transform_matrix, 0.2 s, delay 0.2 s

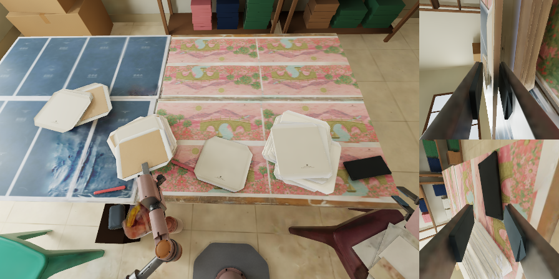R 442 -521 104, 79 -3 -61, -61 1 -79, 32. L 522 359 96, 89 41 -21, -19 -8 -98, 15. Camera 318 93 757, 44 4 -90, 3 -100 -3
right matrix: -0.031 -0.612 0.790 0.442 -0.999 0.008 -0.033 -0.521 0.014 -0.791 -0.612 0.104; gripper: 0.032
left matrix: 0.422 -0.195 0.885 0.522 -0.907 -0.080 0.414 0.359 -0.009 -0.978 -0.210 0.096; gripper: 0.015

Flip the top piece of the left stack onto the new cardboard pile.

right matrix: -0.030 -0.612 0.791 0.442 -0.999 0.008 -0.032 -0.521 0.013 -0.791 -0.612 0.105; gripper: 0.033
left matrix: 0.424 -0.184 0.887 0.522 -0.906 -0.095 0.413 0.359 0.008 -0.978 -0.207 0.141; gripper: 0.000
